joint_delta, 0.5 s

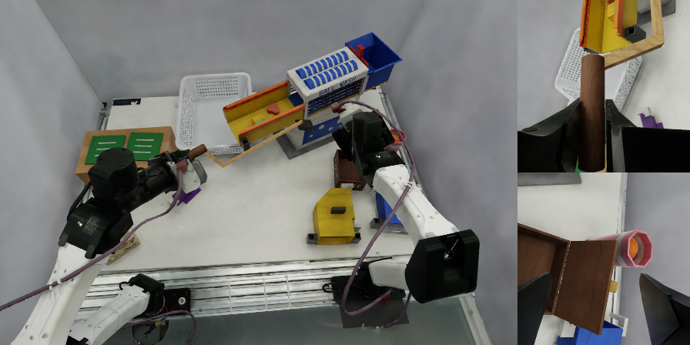R joints 8 74 57 -16 24 -28, 376 -341 207, 81 -32 -49, 5 -80 60, 83. L joints -26 51 68 -34 18 51, 254 149 355, 68 -68 -27, -63 -35 -69, 20. Camera -141 10 932, 51 -3 -86, -7 -100 -1

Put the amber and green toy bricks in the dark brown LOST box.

R500500500500500500501 L360480456423325306480
